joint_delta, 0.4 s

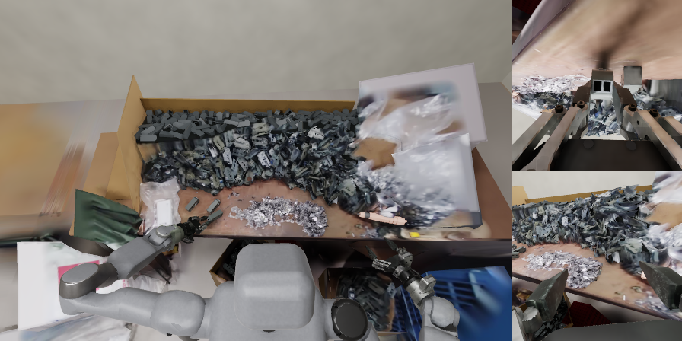R joints -138 58 96 117 62 0 -48, 293 -445 243, 88 38 -27, 39 -92 -2, 88. L joints -18 -12 89 -101 115 4 -15, 484 256 37, 57 -58 -58, 71 70 0, 25. Camera -104 38 1316, 57 0 -82, 0 -100 1

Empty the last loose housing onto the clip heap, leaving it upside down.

L505503502500511493503499
